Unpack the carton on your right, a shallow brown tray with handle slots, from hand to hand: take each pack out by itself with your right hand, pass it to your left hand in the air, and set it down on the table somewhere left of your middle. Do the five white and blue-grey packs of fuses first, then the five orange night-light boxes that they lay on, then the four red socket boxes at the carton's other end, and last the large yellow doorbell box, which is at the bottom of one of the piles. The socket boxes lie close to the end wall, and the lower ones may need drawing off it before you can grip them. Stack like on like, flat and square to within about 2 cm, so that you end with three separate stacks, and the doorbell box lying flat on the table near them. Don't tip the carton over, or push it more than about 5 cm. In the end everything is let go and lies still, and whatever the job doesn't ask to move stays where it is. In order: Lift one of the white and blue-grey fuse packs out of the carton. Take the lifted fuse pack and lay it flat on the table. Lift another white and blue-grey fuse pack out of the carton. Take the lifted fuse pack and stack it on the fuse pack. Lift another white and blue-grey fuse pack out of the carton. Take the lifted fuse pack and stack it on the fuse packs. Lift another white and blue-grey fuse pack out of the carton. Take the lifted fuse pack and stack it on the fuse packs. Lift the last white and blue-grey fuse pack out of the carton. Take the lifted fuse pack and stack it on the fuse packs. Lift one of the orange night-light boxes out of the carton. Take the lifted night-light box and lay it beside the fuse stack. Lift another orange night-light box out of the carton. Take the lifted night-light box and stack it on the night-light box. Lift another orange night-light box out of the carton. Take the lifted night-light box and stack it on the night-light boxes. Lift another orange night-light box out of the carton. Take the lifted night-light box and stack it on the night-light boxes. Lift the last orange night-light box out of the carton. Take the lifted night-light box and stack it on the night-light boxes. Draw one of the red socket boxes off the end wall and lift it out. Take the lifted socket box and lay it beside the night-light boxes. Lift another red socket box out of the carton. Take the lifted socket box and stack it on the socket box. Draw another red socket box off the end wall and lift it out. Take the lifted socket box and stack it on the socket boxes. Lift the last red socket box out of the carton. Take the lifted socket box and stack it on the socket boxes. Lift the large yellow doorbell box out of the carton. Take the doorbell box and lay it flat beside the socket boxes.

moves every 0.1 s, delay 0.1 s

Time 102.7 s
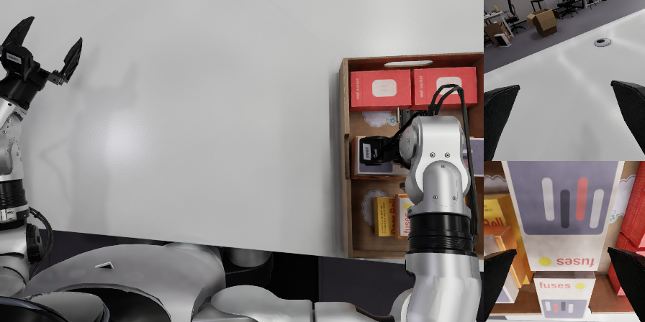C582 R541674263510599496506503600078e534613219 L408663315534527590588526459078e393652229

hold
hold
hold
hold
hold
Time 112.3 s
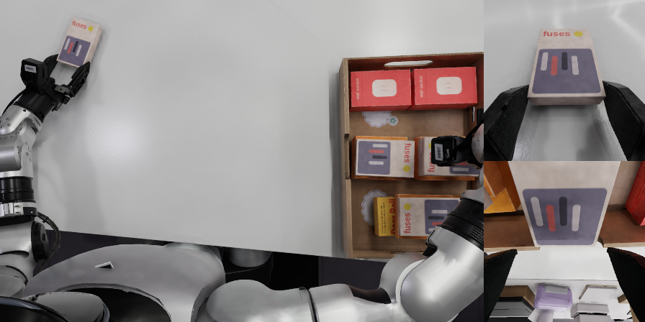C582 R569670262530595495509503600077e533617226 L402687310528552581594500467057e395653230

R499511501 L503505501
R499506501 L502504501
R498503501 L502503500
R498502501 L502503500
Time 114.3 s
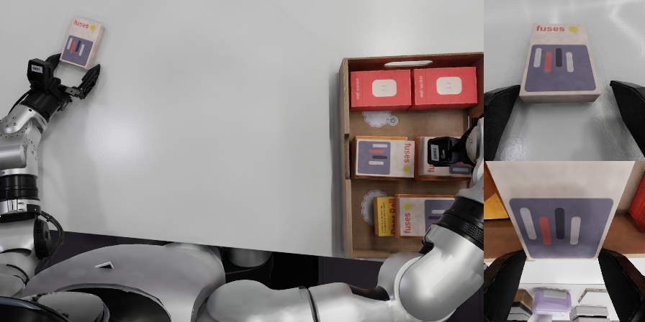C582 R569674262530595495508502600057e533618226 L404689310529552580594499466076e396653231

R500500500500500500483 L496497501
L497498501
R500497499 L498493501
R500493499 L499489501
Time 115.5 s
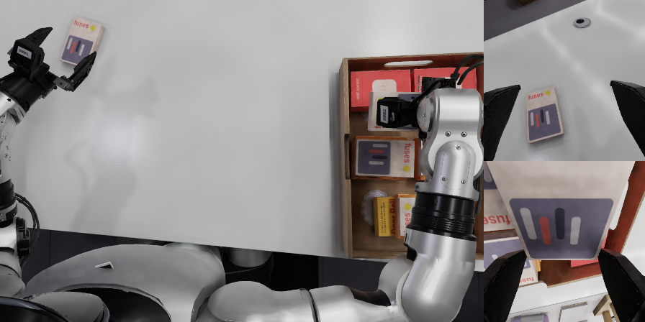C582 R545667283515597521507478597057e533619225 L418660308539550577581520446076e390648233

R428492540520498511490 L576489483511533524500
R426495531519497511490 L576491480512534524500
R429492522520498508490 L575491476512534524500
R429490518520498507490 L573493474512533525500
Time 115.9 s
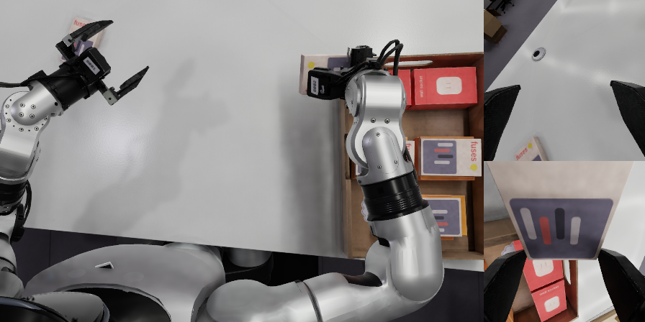C582 R518666297500591542510458590057e530625230 L443655302555553565544548424076e392643241

R435489514518498506490 L568496476511530523500
R441490512516499505490 L564499478510527521500
R459491509512499503490 L549506489507519516500
R473493507509500501490 L538511498504512511500
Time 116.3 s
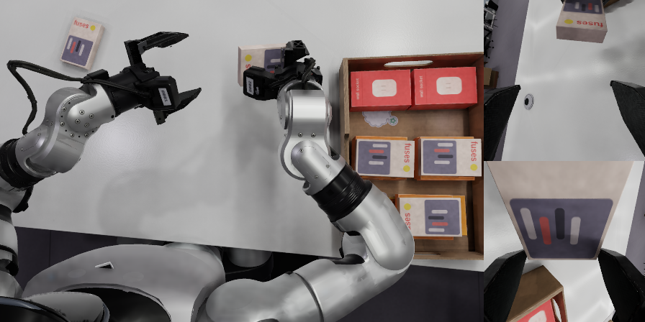C582 R496665301493582557512444582057e525633235 L466653294563560550500565424076e400636253

R488493505506500500490 L524514508502504506500
R492493504504499500490 L518512513502501503500
R496493504503499500490 L510506514
R496493504503499500490 L506501512
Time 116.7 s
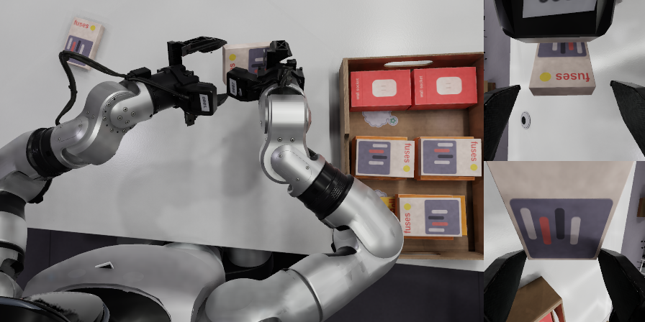C582 R492665302493580560512441580057e523635237 L475658294562564546488565425076e407634256

R497493503503499501490 L503497509
R497493503503500501490 L502495507
R497494503 L501493506
R498496502 L501493505
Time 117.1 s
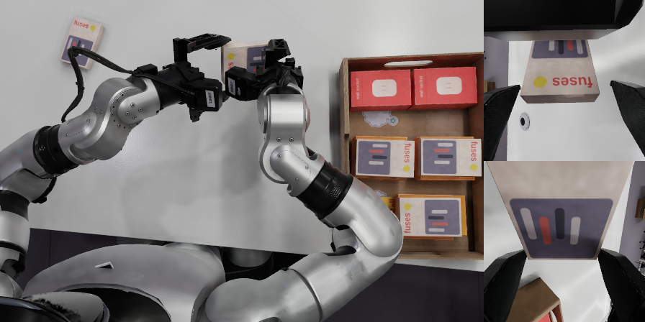C582 R491664303493579561512440579057e523635237 L476660295561564546488565425076e409635257

R499498501 L501493505
L501494504
L500496503
L500498502
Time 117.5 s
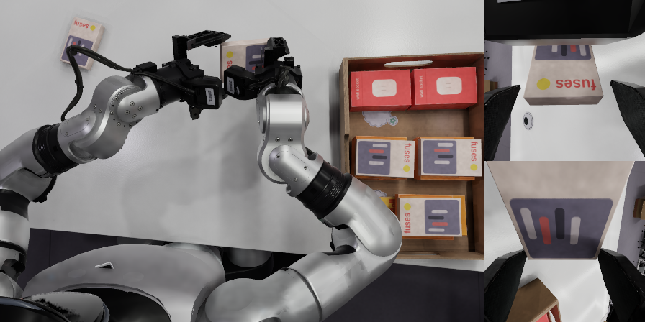C582 R491663303493578562512439578057e523635237 L476659296561563547489566426076e409634257

hold
hold
hold
hold
L500500500500500500462
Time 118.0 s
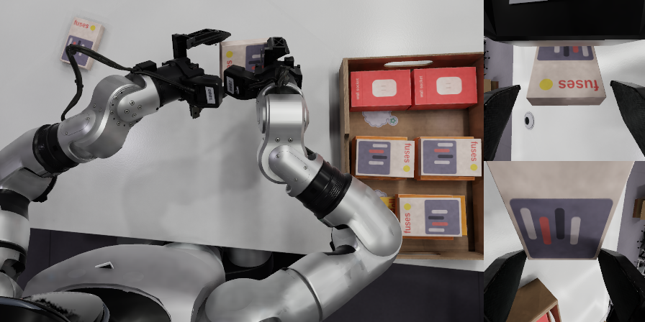C582 R491663303492578562512439578057e523635237 L476658297561563548489566426076e409634257

L500500500500500500462
L500500500500500500475
L500500500500500500483
L500500500500500500483
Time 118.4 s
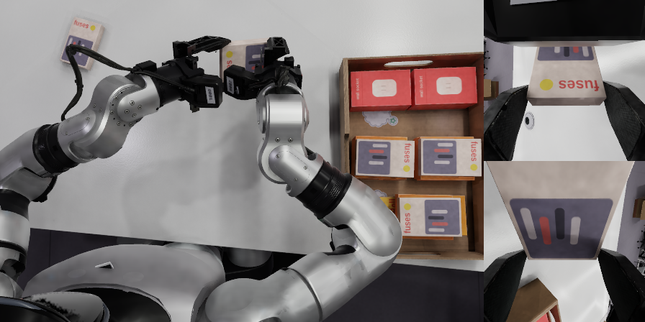C582 R491663303492578562512439578057e523635237 L476658297561563548489566426057e409634257

L500500500500500500483
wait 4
R501500500500500500522
R501500500500500500522 L499499500
R508503499500499500516 L492498500500499499490
R515506498 L485497500499498498490
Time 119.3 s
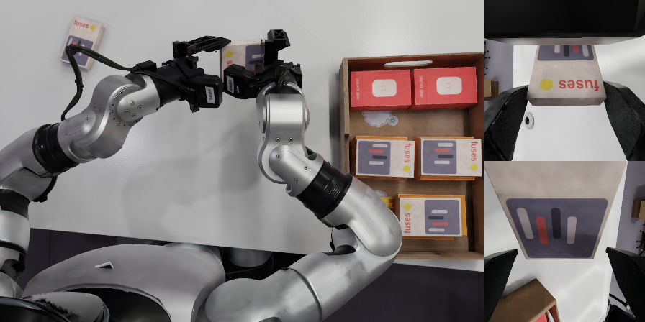C582 R491662304492577563512438577076e524635236 L476658297561563548489567426057e408634257

R527506489497500499500 L471496504497492494490
R534504481496500498500 L462497506494488491490
R543502468494499497500 L449497513492480485490
R546498460493498498500 L440495520491475481490
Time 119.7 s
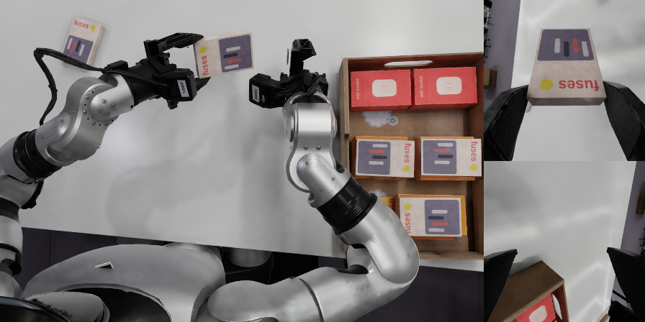C582 R502665298495580560511441580077e528632228 L465658299559561553503564423057e401637253

R549496455492498497500 L433496522489471479490
R549492456492498498500 L431494522489470478490
R550488456492497498500 L430497518490470478490
R554485455492498497500 L428502515490469478490
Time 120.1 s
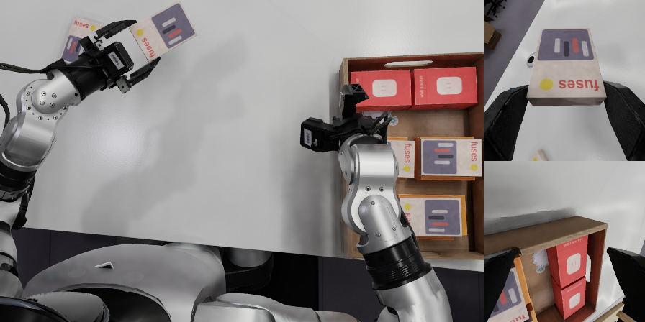C582 R521668280499588548508452588077e533623210 L443658306552556565544548424057e393642244

R555484452491498497500 L426516510489469478490
R557486448489499497500 L426526506489469478490
R557489444487499497500 L431536503490471479490
R555492442486499498500 L437538503492473481490
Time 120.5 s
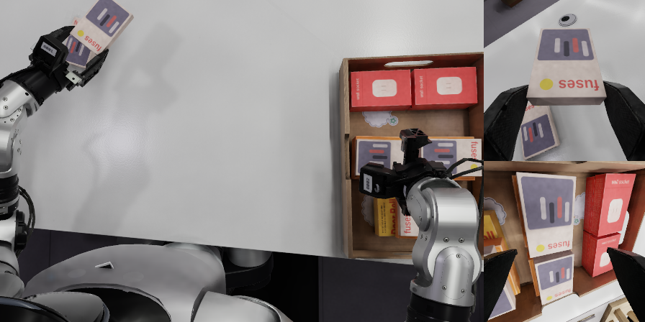C582 R540665261502594535505465594077e532620198 L419664309538554575579523443057e390647235

R544495450488499499500 L452534502494480485490
R535496459490500499500e501480500 L465528500495486489490
R520497474494500500500e501480501 L483517499497493494490
R510497487 L494510498499497497490
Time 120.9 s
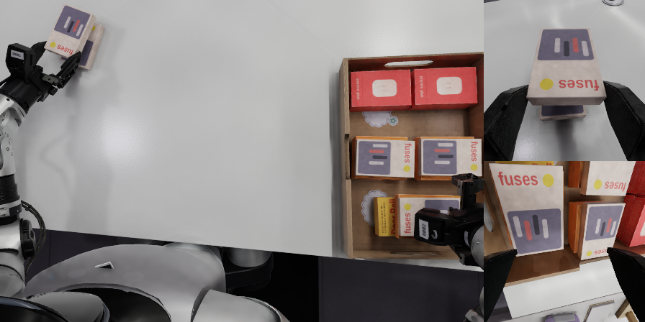C582 R555663245504598522503478598077e532617196 L403675311527555579593505464057e392650231

R503499496 L501504498
R501499497 L502502498
R501500497 L503502497
R500500498 L503502497
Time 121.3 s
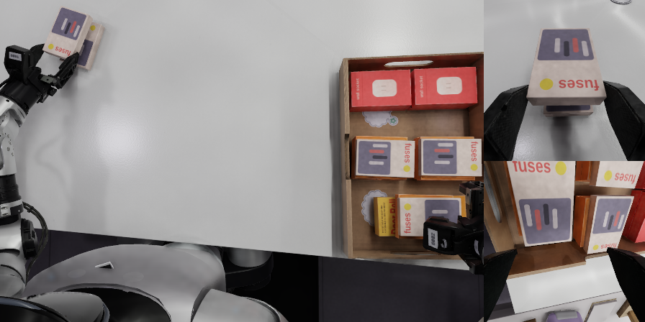C582 R556663243504598522502478598077e532614196 L402676311526555579594504466057e392650231

R500500498 L503501498
R500500497 L503499500
R500500498
hold
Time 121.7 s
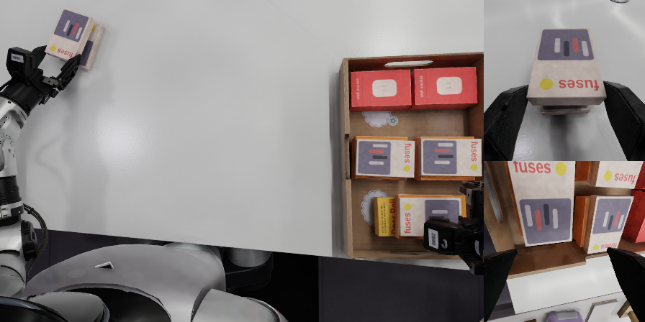C582 R556663243503598522503478598077e532614196 L403677310527555579594503465057e392650230

hold
hold
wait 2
R500502498496500500500 L499501500
R500504498493500500500 L500502500
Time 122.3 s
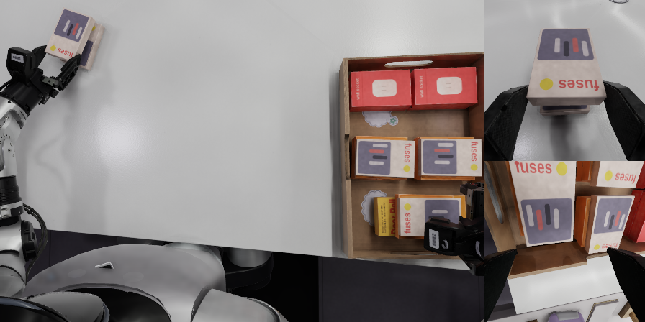C582 R556663243503598521503479598077e532613197 L403676310527555579594504465057e392651230

R499510495486500500500 L499506500501499498490
R499515493481501500500 L499510500501498497490
R499521493482502500500e503485522 L499514499501498497490
R500525493487503501500e502488520 L499516500501498498490
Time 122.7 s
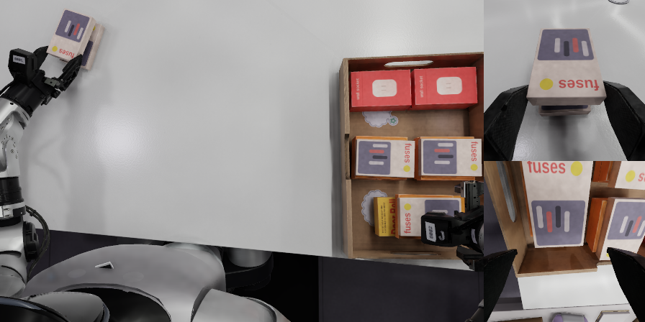C582 R556666241504600504502496600077e533610201 L403678311528553580594502466057e393651230

R500524495494502501500 L499516500
R501523494498503501500 L499515499
R501516496 L499511499
R502510497 L500509499
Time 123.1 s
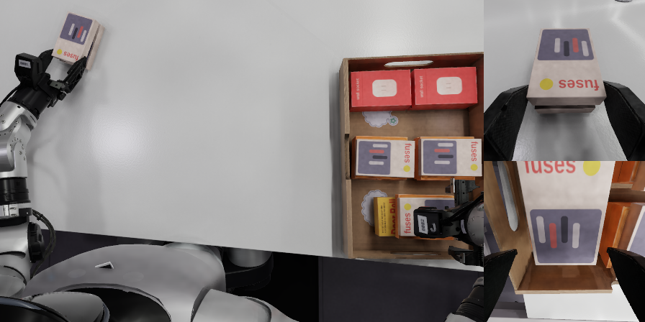C582 R555673240502600497504503600077e533608206 L403682311528551581595501467057e394652229

R502505497 L501506499
R502503498 L501504499
R502501499 L501503499
R502501499 L501503499
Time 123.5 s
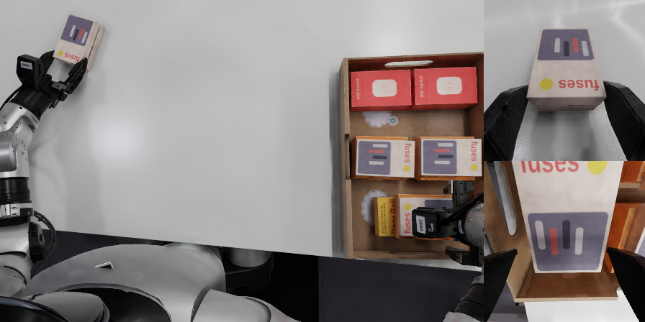C582 R555675239502600497504503600077e533608206 L403683311527551581595501468057e394652229

L501503499
R502501499 L501503499
L500502499
L500501500
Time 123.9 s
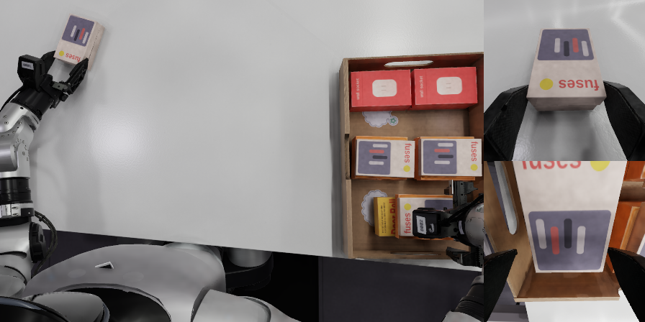C582 R556675239503600496505504600077e533608206 L403683311527551581595501467057e394652229

hold
hold
R500500500500500500462 L500501500500500500522
R500500500500500500462 L500501500499500500522
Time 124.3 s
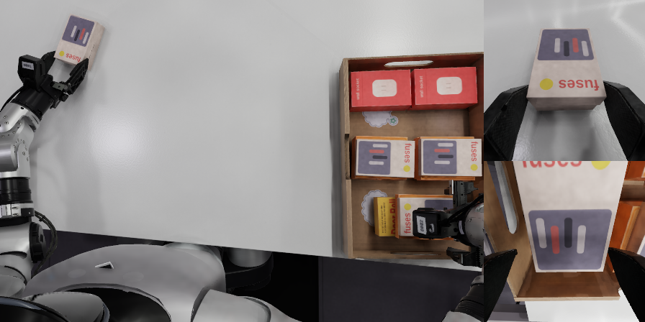C582 R556675239503600496504503600070e533608207 L403684311527552581595501467058e394652229

R500500500499500500475 L500500500500500500516
R500500499499500500483
R500500499499500500483
R500500499500500500483
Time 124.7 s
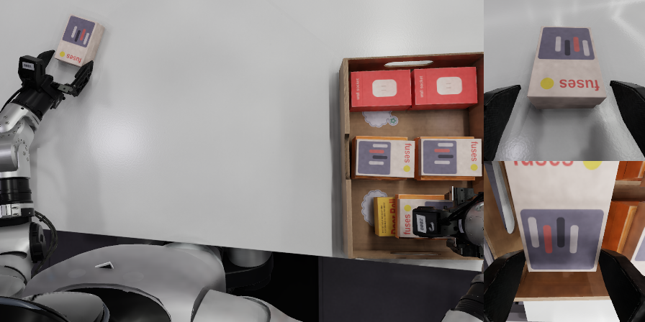C582 R556675240503600497504503600057e534608207 L403684310527552581595501468076e394652229

hold
R500496500 L500494501
R499492500 L500490500
R495482507505499502490 L502474500
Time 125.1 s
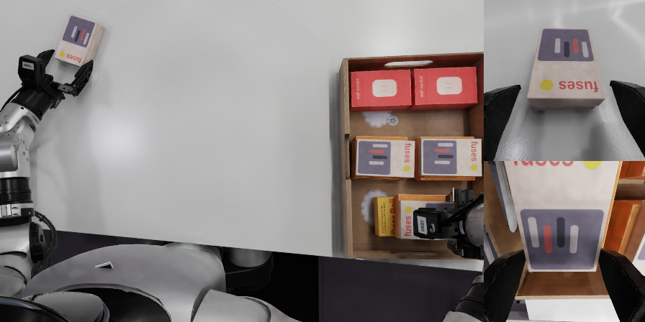C582 R556674238503600495505505600057e533608206 L403683311527552581594501467076e394652229

R490474515510499503490 L502460500500501501500
R475473533524498507490 L514446497502506504500
R463476549536497510490 L527439496504512507500
R449479563547495513490 L548445493507520513500
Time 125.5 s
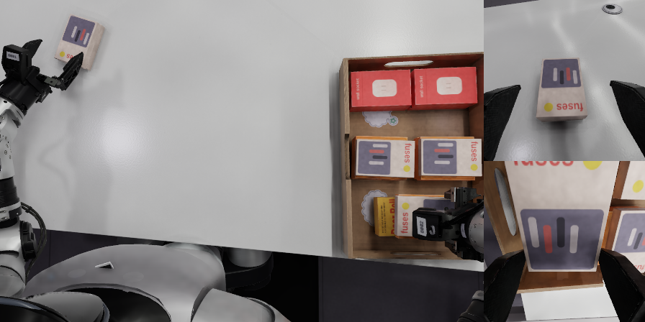C582 R552668243498600509505491599057e533610201 L405669311529551581593506463076e391650230

R442480571552493514490 L563458490508526518500
R437482570552492515490 L573477487509531521500
R436485567549491515490 L575489486510532523500
R435490559536491513490 L575497483510533524500
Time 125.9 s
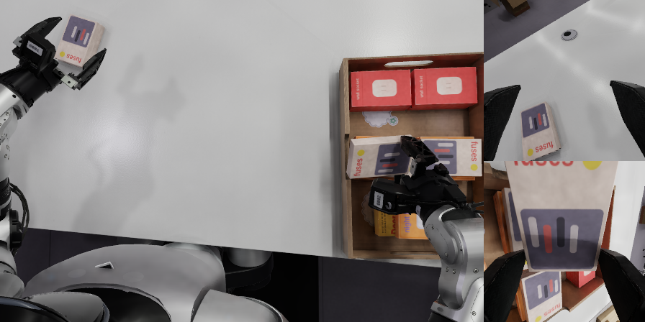C582 R533662268481575564507436577057e530621195 L426655307544550575573529438076e389645236

R435496551524491512490 L574498480511533524500
R435499545507494508490e500525533 L572499477512532525500
R436504541494496506490e500520543 L573501474511532524500
R437506537484498503490 L568502474510530522500
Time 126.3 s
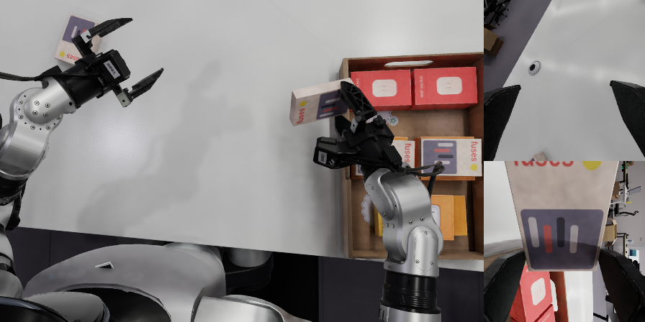C582 R511659289467553578510419558057e530632204 L451653300558554561531555422076e393639246

R440509533478499501490 L560504477509526521500
R450510524479500501490 L544509489506518516500
R460512517481501500490 L534512498504511511500
R477510508488500500490 L522515508502504505500
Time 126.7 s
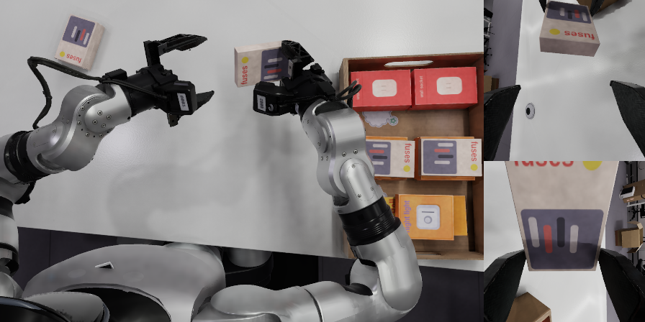C582 R492660301464567566511433574057e528635224 L470654293562562548493566425076e403633256

R488504505494500499490 L517514514
R496500502 L510509515
R495493503 L507504513
R496491504504499500490 L503499510
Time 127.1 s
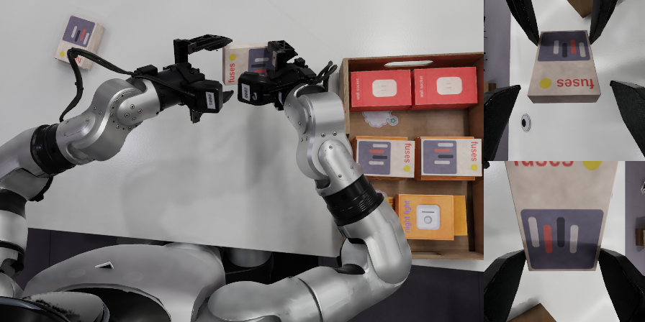C582 R488664301465574558512442581057e526636230 L476659295562564546488565425076e408633257

R495491504504499500490 L501496507
R495490504504498500490 L500495506
R496492503504499500490 L500495505
R497495502 L500494505
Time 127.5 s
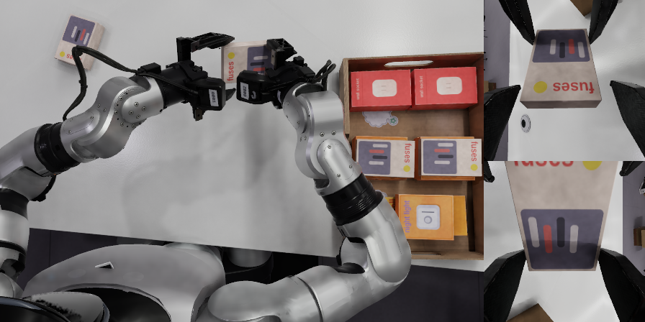C582 R488662302465573559511441580057e526636231 L477660296562564546488565425076e409633257

R498497501 L500494505
L500495505
L500497503
L500498502
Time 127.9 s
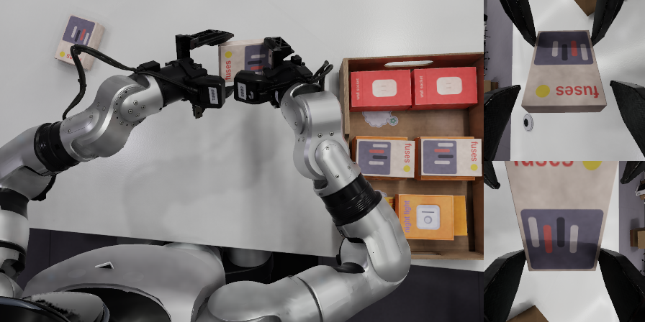C582 R487661302465572560511439579057e526636231 L477659297561563547489566426076e409633257

hold
hold
hold
hold
L500501500500500500462
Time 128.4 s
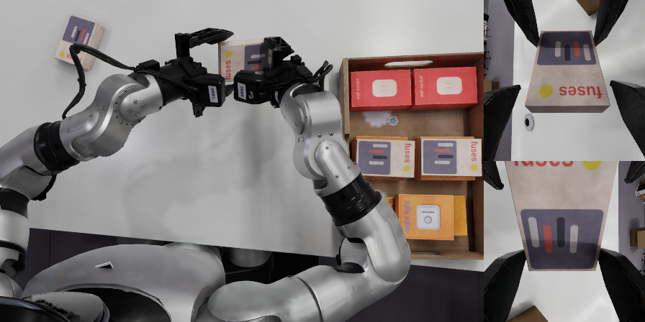C582 R487661302465572560511439579057e526636231 L477659297562563548490567426076e409633258

L500501500500500500462
L500500500500500500475
L500500500500500500483
L500500500500500500483
